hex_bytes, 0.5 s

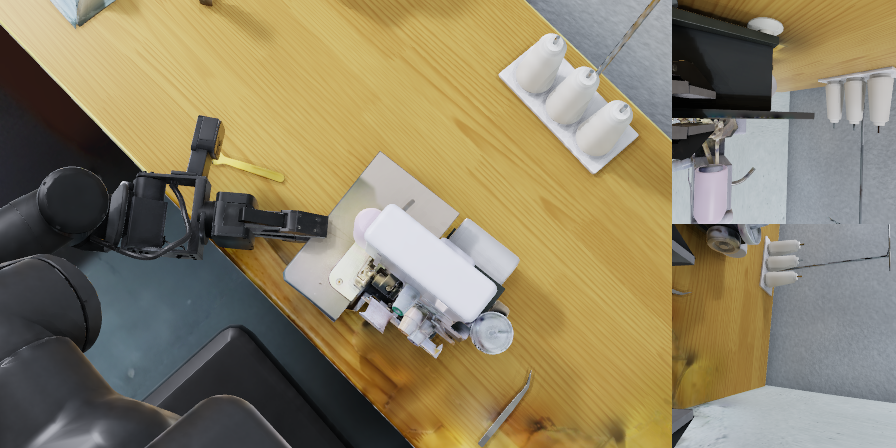R 228 884 -123, 60 28 75, 78 -2 -62, 107. L -25 953 206, 100 0 -9, 0 -100 0, 23. Camera 1053, 0 98 22, 100 0 0

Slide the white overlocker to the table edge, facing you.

80080080080080080000080A8028047FD80B805C76
